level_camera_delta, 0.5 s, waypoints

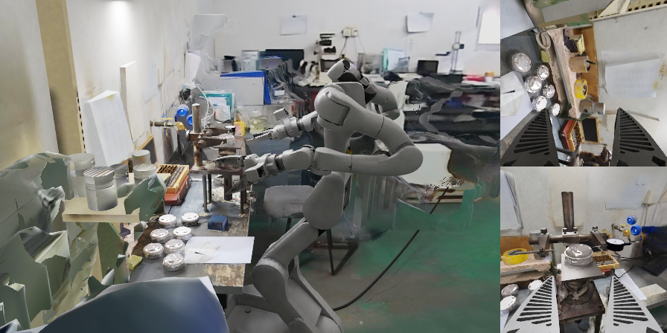R 11 610 2051, -89 36 29, 31 0 95, 96. L -104 612 1567, -86 35 37, -32 -94 16, 119. Camera 974, 0 34 94, 100 0 0

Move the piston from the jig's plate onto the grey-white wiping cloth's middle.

R458487505501495502501 L500500500500500500501
